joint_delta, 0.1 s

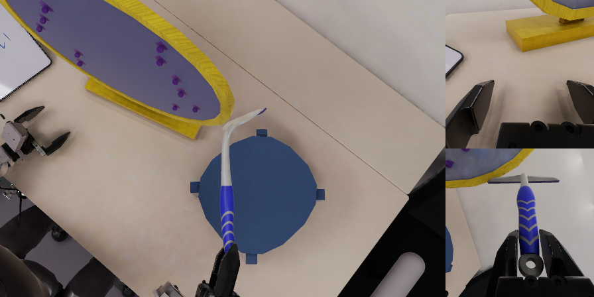R joints -48 -84 -15 39 18 -29 56, 332 -326 417, 92 39 8, 3 -27 96, 23. L joints 5 15 10 -14 -9 12 -17, 307 195 27, 96 -12 -25, -14 -99 -5, 86. Camera 326 -310 1189, 16 12 -98, 62 -78 1

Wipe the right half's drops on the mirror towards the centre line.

R279513622627438375579477
